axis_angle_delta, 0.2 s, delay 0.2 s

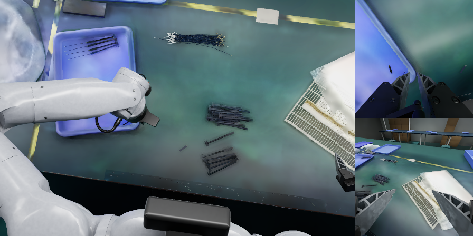R 254 -402 184, 78 29 -55, 35 -94 1, 81. L 291 160 54, 0 0 -100, -36 -93 0, 16. Camera 91 16 1081, 21 3 -98, 13 -99 0

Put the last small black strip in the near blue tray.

left position: -4.5 -11.1 -0.9; rotation: -0.01 0.01 -1.00 18.7; gripper: 1.6
